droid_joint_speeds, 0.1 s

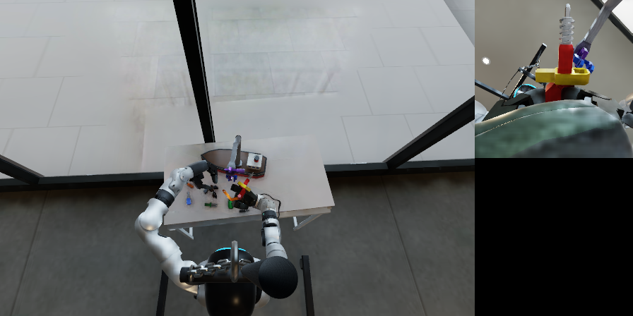R joints -43 -6 -7 58 34 41 82, 286 -40 210, -14 6 99, 59 80 4, 16, tips -28 74 130, -23 91 128, -57 44 58. L joints -96 61 -101 18 -59 1 -24, 322 72 223, -55 -65 -53, 82 -54 -19, 22, tips 23 62 121, 22 87 125, 50 34 46. Camera 26 -8 1100, 42 -2 -91, -2 -100 1

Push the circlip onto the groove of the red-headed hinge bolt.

[0.31, -0.13, -0.35, -0.55, 0.21, 0.04, -0.23, 1.00, 0.000, 0.000, 0.000, 0.000, 0.000, 0.000, 0.000, 0.000, 0.000, 0.00, -0.11, -0.11, -0.86, -0.14, 0.93, 1.32, 0.69, 0.000, 0.000, 0.000, 0.000, 0.000, 0.000, 0.000, 0.000, 0.000]
